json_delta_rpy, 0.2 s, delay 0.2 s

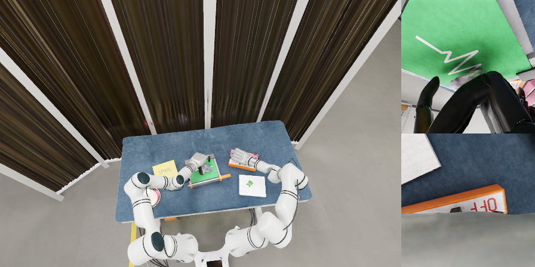R 483 -238 54, 0 -1 -100, 56 83 0, 47, tips -20 91 117, -35 129 136, -30 86 77, -42 85 60, -61 80 54. L 442 -18 94, -28 -43 -86, 84 -55 0, 89, tips 16 74 132, 33 150 143, 31 83 84, 45 84 68, 61 80 58. Camera -95 34 1296, 55 -3 -83, -10 -99 -3

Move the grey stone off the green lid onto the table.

{"right": {"grip": 0.44}, "left": {"position": {"x": -0.7, "y": 0.4, "z": -0.9}, "rotation": {"roll": 0.0, "pitch": 0.1, "yaw": -0.1}, "grip": 0.29, "thumb": {"thumb_x": -1.5, "thumb_y": 4.3, "thumb_z": -4.9}, "index": {"index_x": 0.0, "index_y": -7.8, "index_z": -0.8}}}
